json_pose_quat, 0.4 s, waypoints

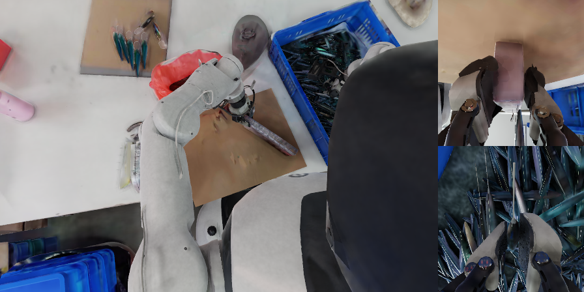R 444 -317 80, 14 15 -98, 77 -64 2, 10. L 391 -6 45, -36 -31 -88, 69 -72 -3, 22. Camera 107 151 950, 22 -4 -98, -16 -99 0
{"right": {"position": [0.444, -0.317, 0.080], "rotation": [0.036, -0.900, -0.424, -0.097], "gripper": 0.010}, "left": {"position": [0.391, -0.006, 0.045], "rotation": [0.080, 0.898, 0.365, -0.233], "gripper": 0.022}}

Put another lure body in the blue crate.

{"right": {"position": [0.446, -0.317, 0.057], "rotation": [0.018, -0.900, -0.433, -0.041], "gripper": 0.000}, "left": {"gripper": 0.011}}
